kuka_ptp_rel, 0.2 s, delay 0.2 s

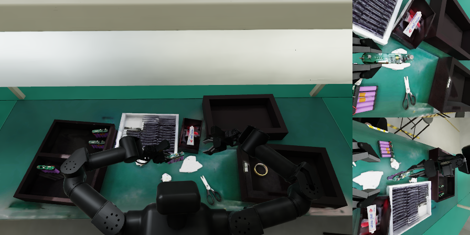R joints -105 -77 97 -123 -62 34 50, 395 -162 342, 6 71 -70, 100 -8 0, 56. L joints -93 56 -101 -124 77 41 -6, 392 45 214, 18 -62 -77, -96 -27 0, 21. Camera -94 1 1337, 57 0 -82, -1 -100 0

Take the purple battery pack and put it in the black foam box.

R: PTP_REL {A1 0.12, A2 0.04, A3 -0.08, A4 0.00, A5 0.03, A6 0.02, A7 0.00}
R: GRIP(56.3)
L: PTP_REL {A1 -0.44, A2 -0.98, A3 0.21, A4 0.47, A5 0.14, A6 0.25, A7 -0.64}
L: GRIP(4.1)
